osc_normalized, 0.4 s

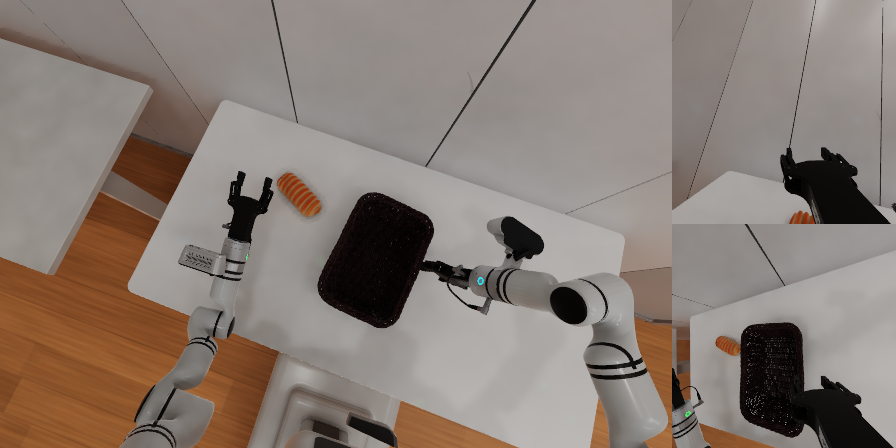R 429 -84 143, 8 37 -93, -9 -92 -38, 48. L 481 362 182, 98 8 19, 4 -98 21, 62. Camera 286 100 889, 22 8 -97, 34 -94 0

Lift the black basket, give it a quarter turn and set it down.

[-0.020, 0.048, -0.039, -0.005, 0.016, 0.001, -0.56, 0.000, 0.000, 0.000, 0.000, 0.000, 0.000, -1.00]
